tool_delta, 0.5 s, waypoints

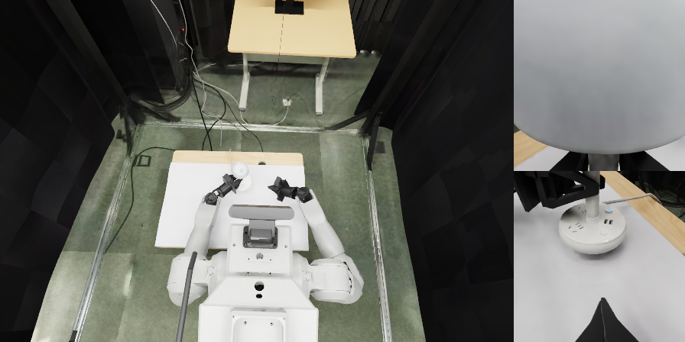R 84 1374 603, -80 46 40, 45 0 90, 0. L -72 1358 669, 73 1 68, 68 -1 -73, 23. Camera 1485, 1 89 46, 100 -1 0

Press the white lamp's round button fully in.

R506497513500500500500 L502491493500502502477
